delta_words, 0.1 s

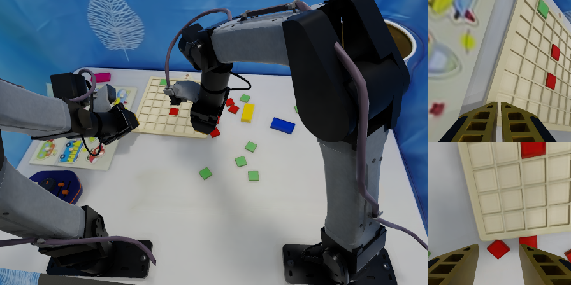R -41 510 401, -19 98 4, 27 2 96, 42. L -238 535 416, 35 74 57, 84 -52 17, 2. Camera 555, -3 84 55, 100 4 0

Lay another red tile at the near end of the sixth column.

R right 18 up 1 near 7 cw 2 open 1 L left 1 down 4 near 3 tipnear 1
